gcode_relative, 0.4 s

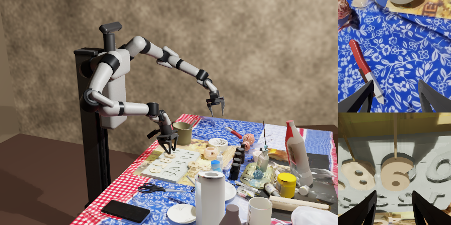R 376 -160 51, 26 -5 -96, 19 98 0, 44. L 516 256 113, 29 -46 -84, -95 -22 -20, 55. Camera 883 -1672 832, -30 89 -34, 95 32 0

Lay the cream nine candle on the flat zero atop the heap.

T1 G91 G1 X0.6 Y-2.7 Z-18.3 A-0.1 B-0.1 C0.1 S46.2
T2 G91 G1 X0.0 Y0.0 Z0.0 A0.0 B0.0 C0.0 S56.3
